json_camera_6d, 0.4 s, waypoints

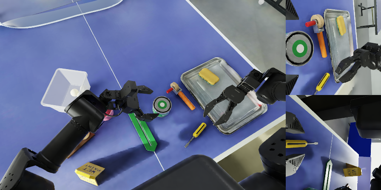R 301 110 705, -65 76 9, -71 -64 31, 47. L 68 39 730, 85 6 53, 20 88 -43, 108. Camera 756, 0 -43 -90
{"right": {"position": [0.301, 0.110, 0.705], "rotation": [-0.287, -0.137, -0.948, -0.708, -0.636, 0.306], "gripper": 0.047}, "left": {"position": [0.068, 0.039, 0.730], "rotation": [0.493, -0.469, -0.733, 0.203, 0.881, -0.428], "gripper": 0.108}}

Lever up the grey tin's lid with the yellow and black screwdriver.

{"right": {"position": [0.301, 0.110, 0.705], "rotation": [-0.287, -0.137, -0.948, -0.708, -0.636, 0.306], "gripper": 0.046}, "left": {"position": [0.077, 0.044, 0.732], "rotation": [0.489, -0.460, -0.741, 0.188, 0.885, -0.425], "gripper": 0.108}}
